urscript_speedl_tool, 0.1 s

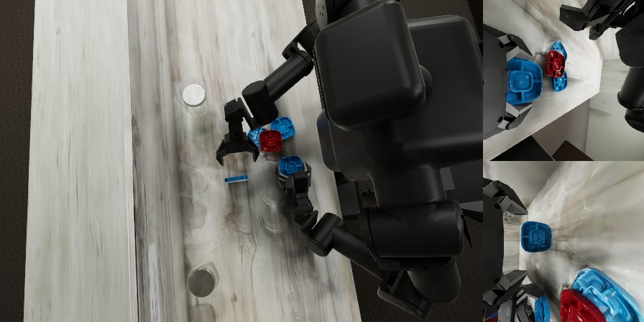R -6 937 166, 8 74 -67, 99 1 13, 107. L 191 978 174, -8 50 86, 99 -9 15, 89. Camera 1024, 0 98 19, 100 0 0

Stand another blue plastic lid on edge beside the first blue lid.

speedl(in_tool([0.061, 0.094, -0.041, -0.03, 0.13, 0.02]), a=5) # right
rq_move(0) # right
speedl(in_tool([-0.016, 0.006, -0.105, 0.26, 0.32, -0.63]), a=5) # left
rq_move(67) # left
